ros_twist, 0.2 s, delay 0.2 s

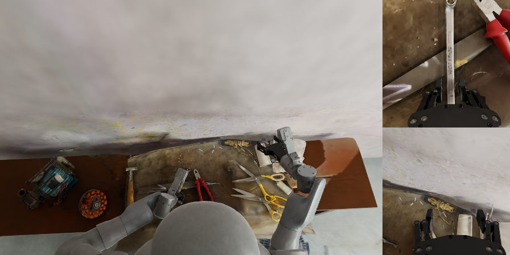R 466 -319 293, 78 24 -57, 29 -96 -1, 69. L 323 73 28, 37 -17 -91, -44 -90 0, 27. Camera 61 15 1352, 42 -2 -91, -4 -100 0

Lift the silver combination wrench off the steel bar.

right_twist: {linear: {x: 0.000, y: 0.000, z: 0.000}, angular: {x: 0.00, y: 0.00, z: 0.00}}
right_gripper: {position: 0.069}
left_twist: {linear: {x: -0.001, y: 0.000, z: -0.011}, angular: {x: 0.00, y: 0.00, z: 0.00}}
left_gripper: {position: 0.027}
